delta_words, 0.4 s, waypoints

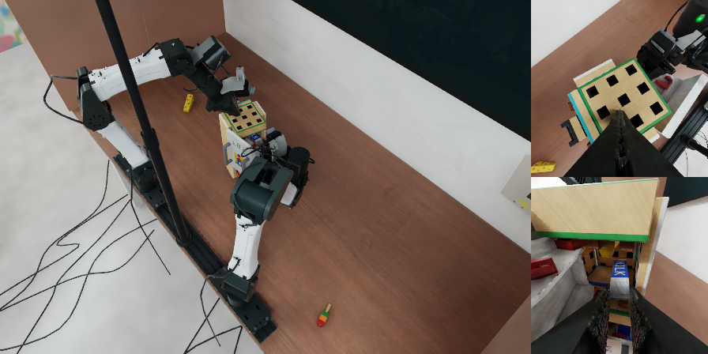R -14 892 769, -61 6 79, 79 0 61, 21. L -84 783 805, 57 82 -3, -6 0 -100, 0. Camera 1070, 0 81 59, 100 0 0

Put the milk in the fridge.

R left 6 down 4 away 8 tipaway 1 close 21 L left 8 down 28 away 3 tipnear 1 ccw 1 tipleft 5 open 1
